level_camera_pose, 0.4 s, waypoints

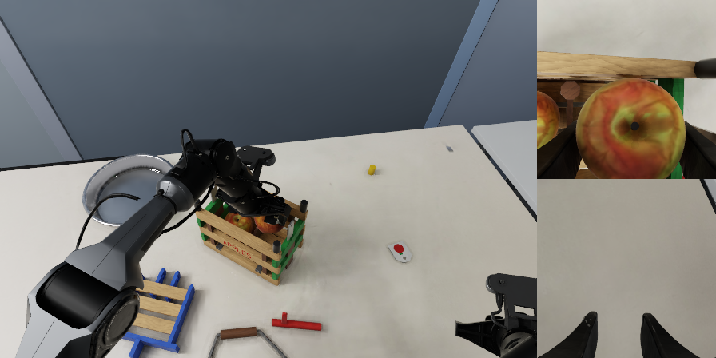R 400 606 186, 42 79 44, 90 -30 -32, 28. L -2 597 413, 43 88 17, 82 -31 -48, 65. Camera 746, 0 76 65, 100 0 0
R600652297542579544590470468028 L500649353543588517582469452065

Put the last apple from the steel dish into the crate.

R600652296542580544590470468028 L500658353544589512581467451055
